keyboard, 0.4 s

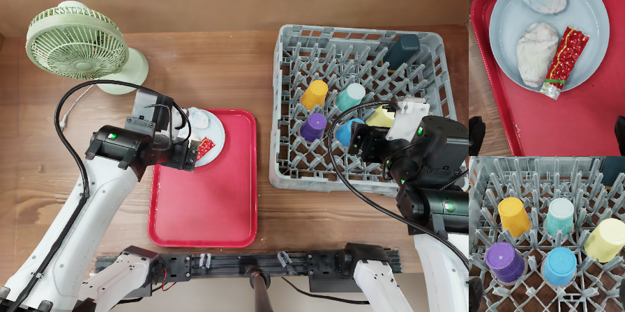R 303 541 230, 6 62 78, 100 0 -8, 93. L -148 614 208, 8 95 31, 97 0 -25, 93. Camera 783, -1 96 30, 100 1 0

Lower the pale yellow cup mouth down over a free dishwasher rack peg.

esc
